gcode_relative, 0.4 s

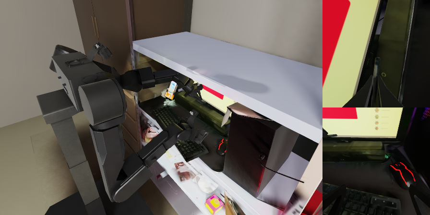R 442 -225 136, 93 1 -36, 0 -100 -2, 99. L 652 -28 134, 48 -51 -72, -88 -21 -43, 7. Camera -132 -692 751, 49 67 -56, 81 -59 0

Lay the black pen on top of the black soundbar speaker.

T1 G91 G1 X0.0 Y0.0 Z0.0 A0.0 B0.0 C0.0 S99.6
T2 G91 G1 X5.3 Y-3.7 Z-19.1 A0.5 B0.2 C-0.8 S0.0
